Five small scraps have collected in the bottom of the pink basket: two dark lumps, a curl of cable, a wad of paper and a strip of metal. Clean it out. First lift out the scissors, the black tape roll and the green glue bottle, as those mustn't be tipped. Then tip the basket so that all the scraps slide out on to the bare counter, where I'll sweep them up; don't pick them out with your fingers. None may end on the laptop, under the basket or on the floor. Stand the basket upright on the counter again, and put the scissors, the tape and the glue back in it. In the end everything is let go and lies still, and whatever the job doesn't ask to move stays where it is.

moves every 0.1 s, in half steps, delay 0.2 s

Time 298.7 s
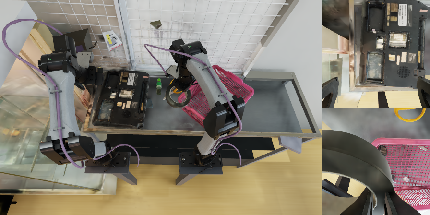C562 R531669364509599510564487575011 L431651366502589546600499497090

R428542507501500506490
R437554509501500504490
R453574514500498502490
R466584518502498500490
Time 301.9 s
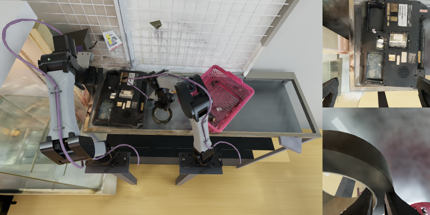C562 R515721365518598490552499585011 L431651366502589546600499497090

hold
hold
hold
R500500500500500500530
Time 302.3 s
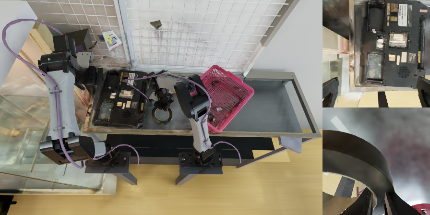C562 R515721365519598490552499586011 L431651366502589546600499497090

R500500500500500500530
R500500500500500500523
hold
hold
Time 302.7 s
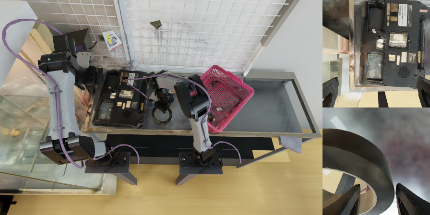C562 R515721365519598490552499586040 L431651366502589546600499497090

hold
R500466500
R500434500
R500400500509510504500
R500376502519520509500
R502370498530528515506
R500376500535534518506
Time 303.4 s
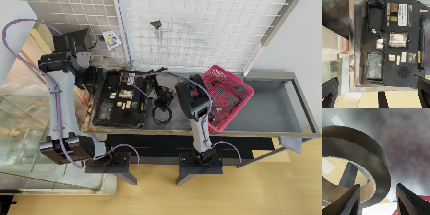C562 R514715365518598491553498585040 L431651366502589546600499497090

R500392500539536521500
R503408496539536521500
R504414499539536523500
R501408506540538525500
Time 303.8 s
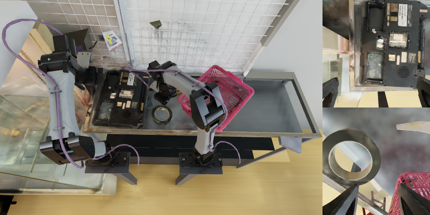C562 R514696365508599508566489575045 L431651366502589546600499497090

R517398509540544525500
R533394506539548523500
R561416501533548518500
R580440494530548515500
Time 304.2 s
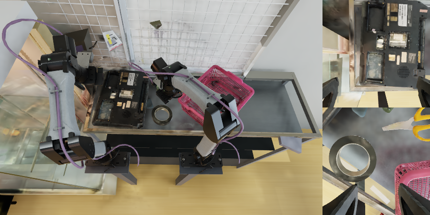C562 R516683364501597524578484560045 L431651366502589546600499497090

R582466494523542510500
R580478496523540508500
R579482502527538511500
R572486505527536511500
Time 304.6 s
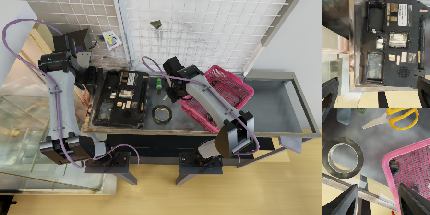C562 R528678361503594533589483542045 L431651366502589546600499497090

R576482505531536510500
R576480509535536510500
R574482509533534508500
R578480510535534508500
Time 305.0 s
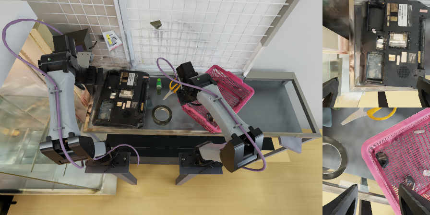C562 R541679358507592539595482524045 L431651366502589546600499497090

R579480512535534508500
R575482511533532506500
R576480509533530506500
R575480511536528504500
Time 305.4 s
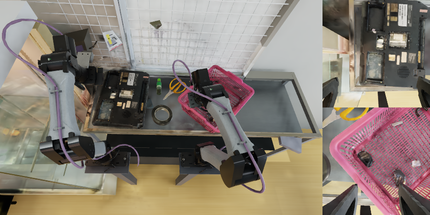C562 R554680356514588546598483503045 L431651366502589546600499497090

R576480509534526504500
R576478509536526504500
R575476511536524502500
R573478513536522502500
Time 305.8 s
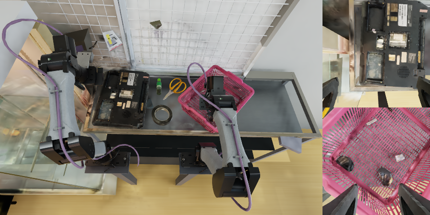C562 R567681354521583551598485484045 L431651366502589546600499497090

R575476513536522500500
R579474514536522500500
R579472514537520498500
R581472514535520500500
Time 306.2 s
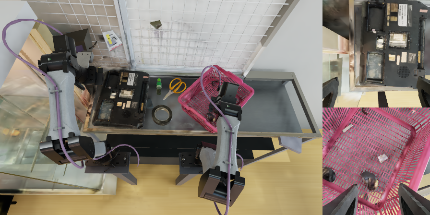C562 R580683351529579554593489466045 L431651366502589546600499497090

R582470517533520500500
R582470517531520499500
R584476517523520506500
R587482515518522511500
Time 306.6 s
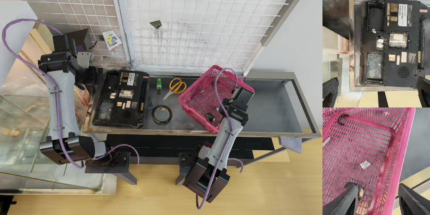C562 R594683349536575555586495450045 L431651366502589546600499497090

R576478518514518511500
R557486536521522510500
R538500549523526508500
R527498545524524504500
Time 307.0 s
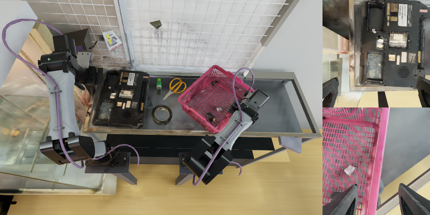C562 R604689348534581548579503439045 L431651366502589546600499497090

R518512538522522502500
R513514529523522496500
R514512527521518494500
R516508525517514493500
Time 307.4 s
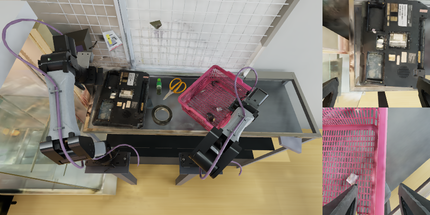C562 R604695352533581549573511432045 L431651366502589546600499497090

R522496524518510491500
R520492524516508489500
R517494521516506491500
R515492521514504490500
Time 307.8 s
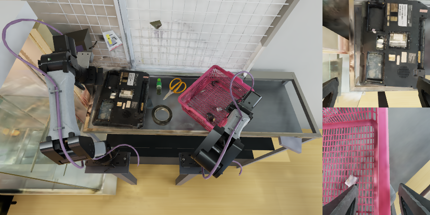C562 R603700353535580548570512430045 L431651366502589546600499497090

R517490519514504490500
R515488519514504490500
R515488519514504490500
R515488519514504492500
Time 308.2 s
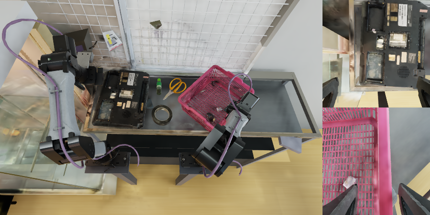C562 R603703354535580549570512429045 L431651366502589546600499497090

R515488517512504492500
R515484517512504492500
R515480517512502492500
R514478515514502492500
